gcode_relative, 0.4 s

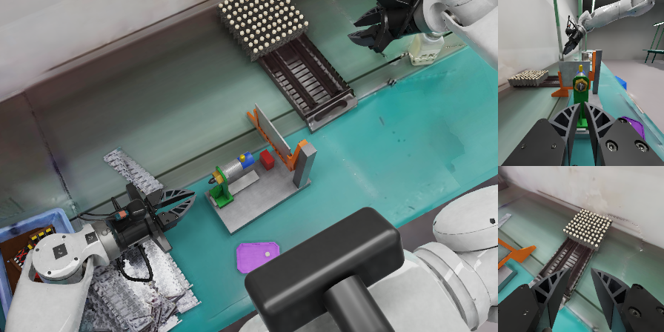R 489 -426 186, 56 39 -73, 57 -82 0, 34. L 344 48 151, 9 -97 -25, -100 -9 0, 16. Camera 37 84 1071, 31 -17 -93, -48 -88 0

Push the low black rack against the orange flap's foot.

T1 G91 G1 X43.8 Y9.6 Z-75.7 A-1.5 B2.1 C-16.9 S34.0
T2 G91 G1 X0.0 Y0.0 Z0.0 A0.0 B0.0 C0.0 S15.5
